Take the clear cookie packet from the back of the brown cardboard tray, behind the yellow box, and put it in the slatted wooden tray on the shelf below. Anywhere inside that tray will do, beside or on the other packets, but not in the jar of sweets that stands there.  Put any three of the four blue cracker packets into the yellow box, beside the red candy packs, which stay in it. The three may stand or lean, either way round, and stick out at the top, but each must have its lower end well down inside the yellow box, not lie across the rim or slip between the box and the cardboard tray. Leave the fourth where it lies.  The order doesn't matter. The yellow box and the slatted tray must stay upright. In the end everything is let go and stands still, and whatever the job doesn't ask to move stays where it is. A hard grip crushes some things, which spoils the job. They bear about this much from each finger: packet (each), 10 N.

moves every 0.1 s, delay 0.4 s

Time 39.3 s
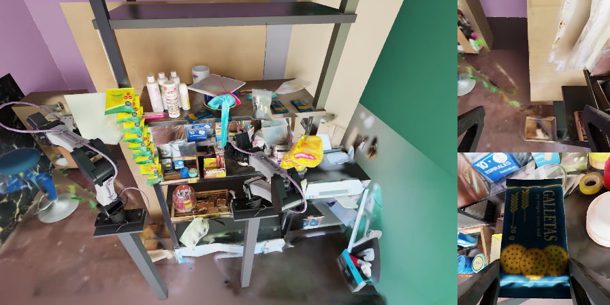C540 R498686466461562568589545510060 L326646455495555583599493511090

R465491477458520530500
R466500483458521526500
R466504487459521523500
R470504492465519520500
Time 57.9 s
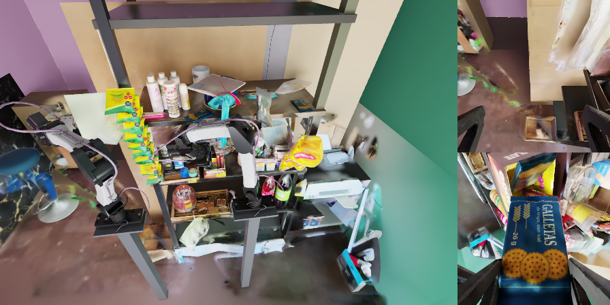C540 R476676452539575553498443582060 L326646455495555583599493511090

hold
hold
hold
hold
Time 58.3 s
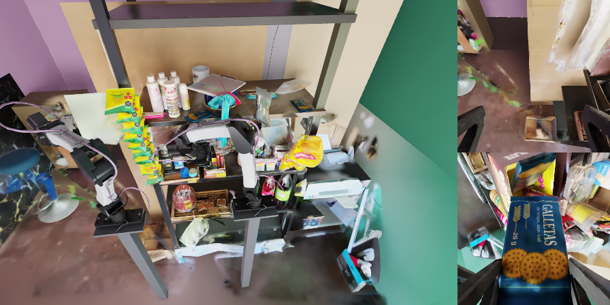C540 R476676452539575553498443582060 L326646455495555583599493511090

hold
hold
hold
hold
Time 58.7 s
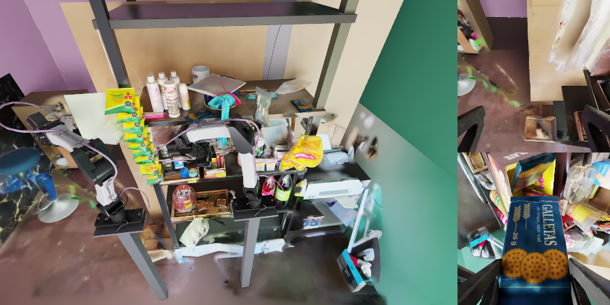C540 R476676452539575553498443582060 L326646455495555583599493511090

hold
hold
hold
hold
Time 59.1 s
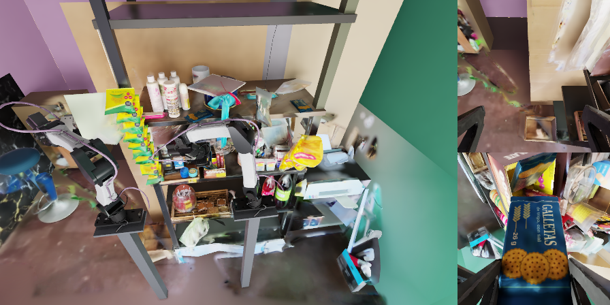C540 R476676452539575553498443582060 L326646455495555583599493511090

hold
R495495502502497499500
R489489503504493497500
R479486506506490496500
R474485509507489495500
R472491513506492495500
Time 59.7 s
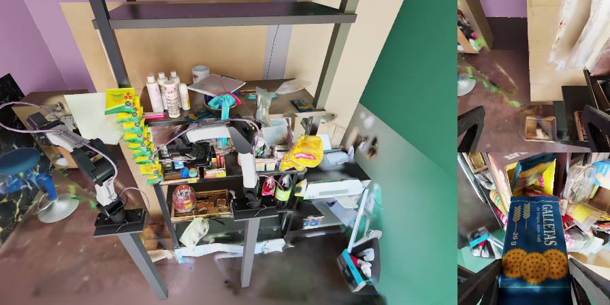C540 R476676452539575553498443582060 L326646455495555583599493511090

R472497515505495496500
R479504514504497495500
R486509512503498494500
R493512511502499493500
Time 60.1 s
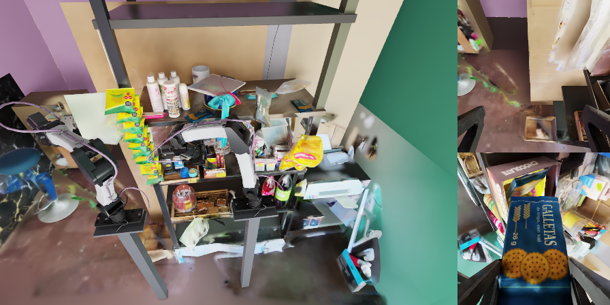C540 R469673453536573558491440580060 L326646455495555583599493511090

R495514511502500492500
R496514510503500493500
R497514510503499493500
R499507508503499495500
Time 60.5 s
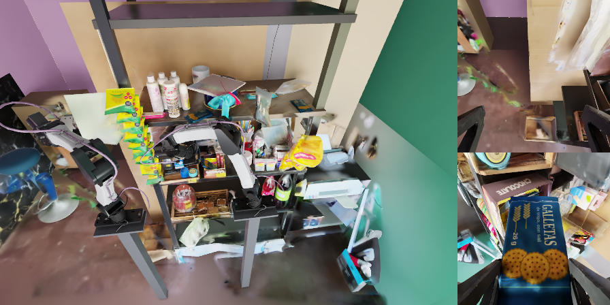C540 R461675456537570561485439578060 L326646455495555583599493511090

R500502507503500498500
R504499507503500498500
R508498507502500497500
R511496507502500497500
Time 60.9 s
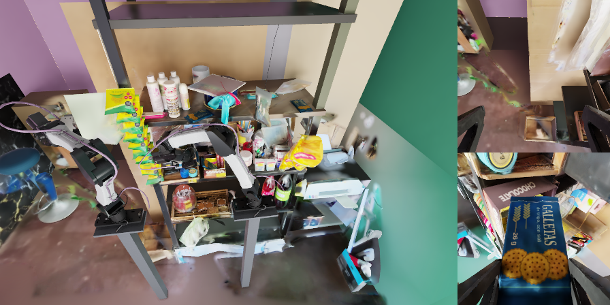C540 R459680457542567562480441578060 L326646455495555583599493511090

R515494506502500498500
R518492506
R518487506502500501500
R517484506502500502500
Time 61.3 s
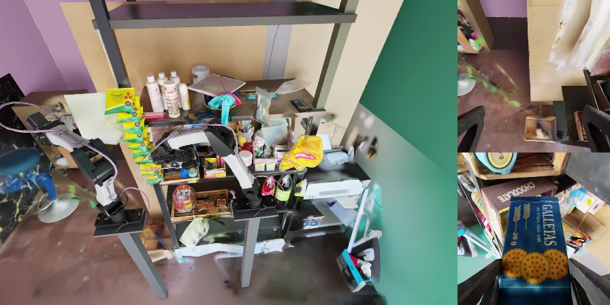C540 R459681457543565563479440577060 L326646455495555583599493511090

R518483506502500502500
R519488506502500500500
R520493505502500497500
R516499504503500496500
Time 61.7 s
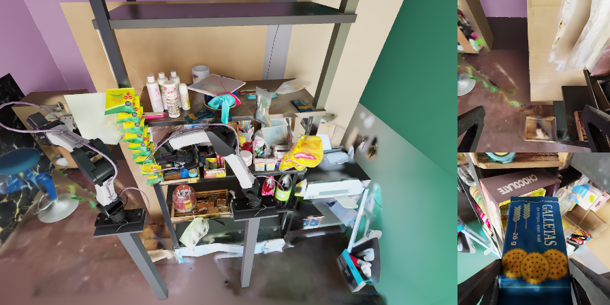C540 R463680457544565562477441577060 L326646455495555583599493511090

R512503502503500495500
R509501503503500497500
R507499503502501498500
R507499504
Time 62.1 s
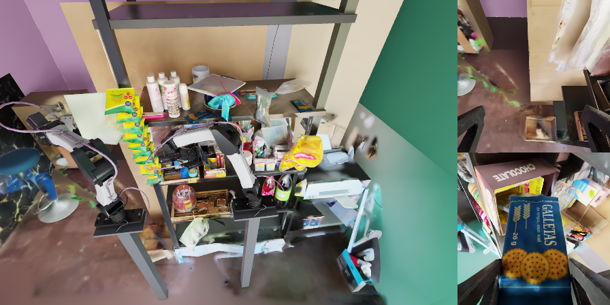C540 R467679458545564562476441577060 L326646455495555583599493511090

R507499504
R507499504
R507499504
R506499502
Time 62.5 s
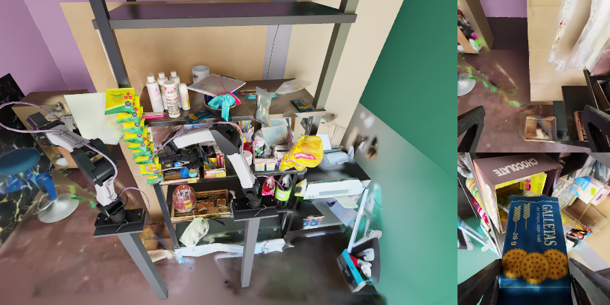C540 R468679458546563563475441577060 L326646455495555583599493511090

R504498502
R503498502
R502498501
R502498501
R501498500
R501498500
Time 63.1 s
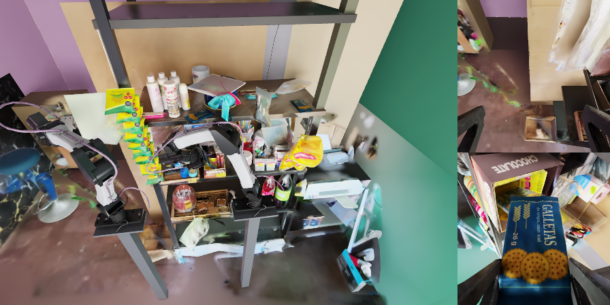C540 R469679458547562563475441576060 L326646455495555583599493511090

R501498500
R501498499
R501498499
R501498499
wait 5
R502501501497500499500
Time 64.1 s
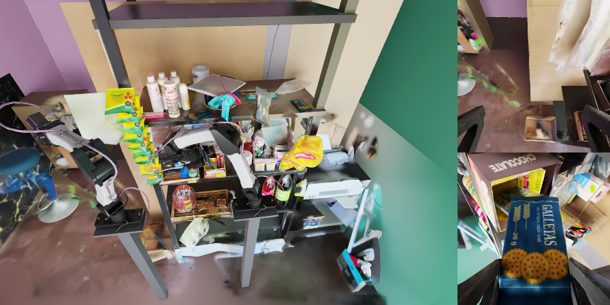C540 R469679458547561564475440576060 L326646455495555583599493511090

R503502502493501498500
R502506504490502497500
R500509504487502497500
R496515504487502496500
R493522504487501493500
R493528504488500492500
R494531503488500492500
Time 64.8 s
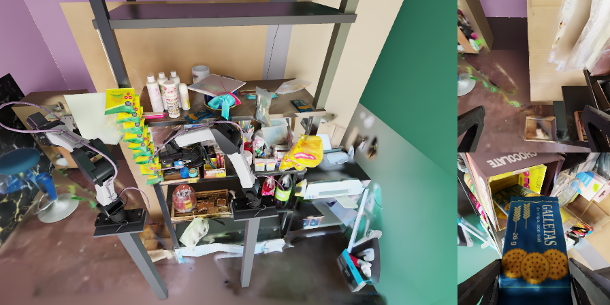C540 R470679460549564560476444579060 L326646455495555583599493511090

R494527503488500495500
R492524504489499497500
R490521505488499498500
R489520505488498498500
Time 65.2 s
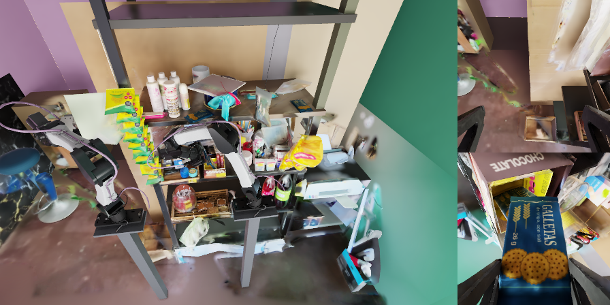C540 R470682462552565555474451583060 L326646455495555583599493511090

R489520505487498498500
R490519504487497498500
R491520504487498498500
R491520503487498499500
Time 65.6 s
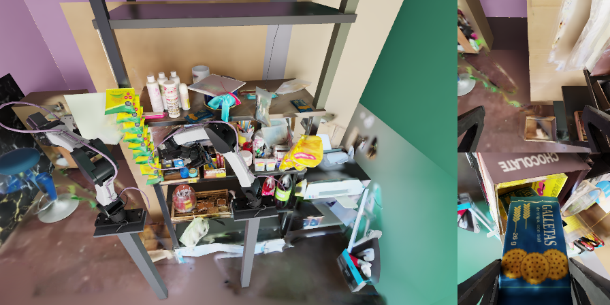C540 R471686464556566550471459587060 L326646455495555583599493511090

R492518502490499499500
R492516500492499500500
R491515499494500501500
R492514499495500501500
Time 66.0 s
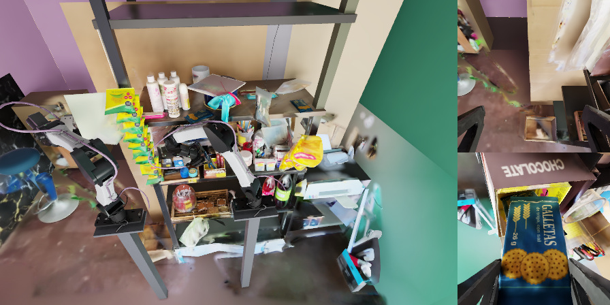C540 R470688466557569545469468589060 L326646455495555583599493511090

R492514500496500501500
R492513500496500501500
R493512500497501502500
R494509500
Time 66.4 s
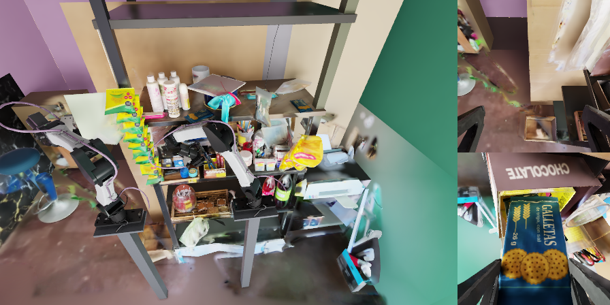C540 R470689466558570542467473590060 L326646455495555583599493511090

R495505501
R496502501
R497501501
hold
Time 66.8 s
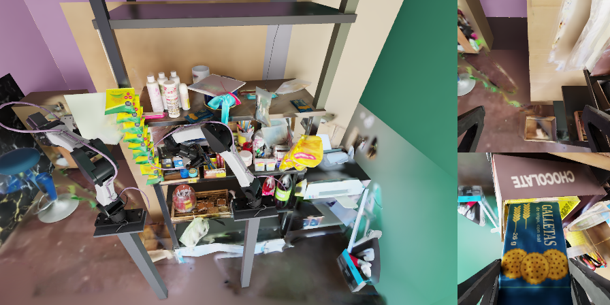C540 R469692466558571539468476592060 L326646455495555583599493511090

hold
hold
hold
R500500500500500499530
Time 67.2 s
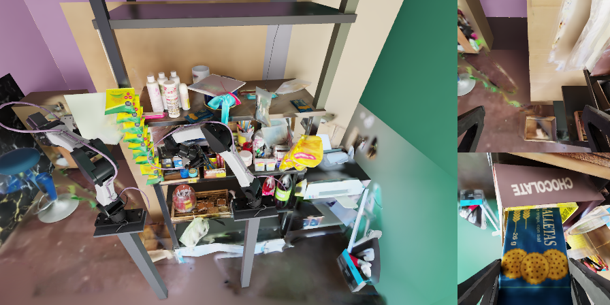C540 R468692466557572539468476592060 L326646455495555583599493511090

R500500500500500499530
R501500500500500499517
hold
R502499499
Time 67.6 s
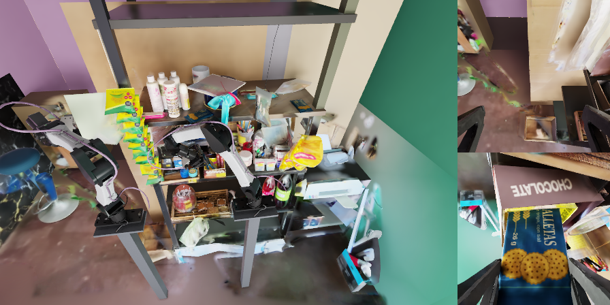C540 R468692466557573539469475592066 L326646455495555583599493511090

R502499500
R502499499
R502499499
R501496497504500500500
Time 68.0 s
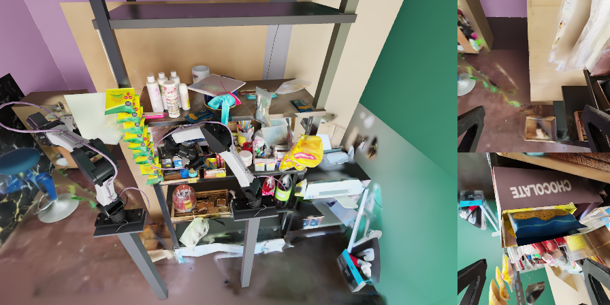C540 R468693466557573539469475592089 L326646455495555583599493511090

R501494495508501501500
R502490492513502503500
R503487489516502505500
R503476486517501508500
R502466486518501511500
R507458479517503517500
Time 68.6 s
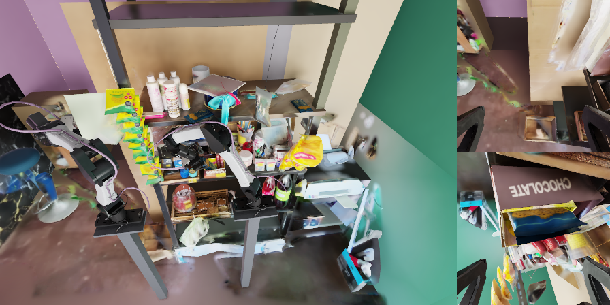C540 R468693466558571540470472591089 L326646455495555583599493511090

R515455471516504521500
R529454466510509528500
R538454467506514535500
R549456476499519541500
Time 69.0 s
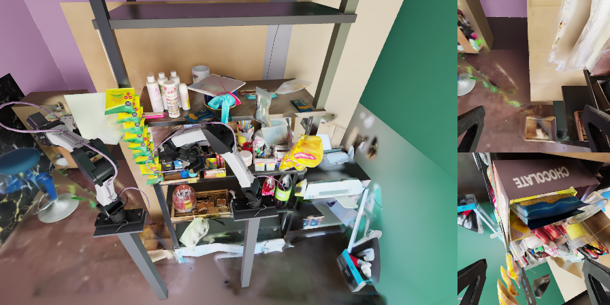C540 R469688461555569548473460588089 L326646455495555583599493511090

R554460483493520544500
R556463488491521544500
R554465491491521544500
R549467489496520542500
